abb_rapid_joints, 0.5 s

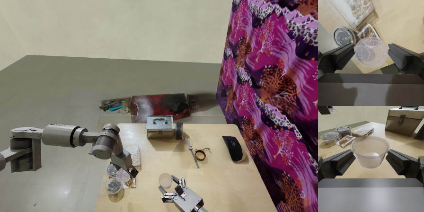R joints 83 -97 -111 -76 10 4 -12, 405 -38 59, 68 57 -46, 64 -77 -1, 71. L joints 38 78 -14 -96 -53 89 -66, 430 168 115, 0 0 -100, -48 -88 0, 73. Torso joints 46. Base. Camera 104 -1 887, 73 0 -68, 1 -100 0
T_ROB_R: MoveAbsJ [83.0,-96.7,-111.3,-75.7,10.4,4.0,-12.5], vmax, fine, tool0;
T_ROB_R: g_MoveTo 70.8;
T_ROB_L: MoveAbsJ [37.6,78.0,-14.1,-95.9,-53.1,89.0,-66.0], vmax, fine, tool0;
T_ROB_L: g_MoveTo 73.0;
Set_torso [45.5];
Set_base [0.0,0.0,0.0];

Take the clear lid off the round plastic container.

T_ROB_R: MoveAbsJ [85.7,-100.9,-112.8,-62.3,7.5,-8.3,-12.5], vmax, fine, tool0;
T_ROB_R: g_MoveTo 67.2;
T_ROB_L: g_MoveTo 69.8;
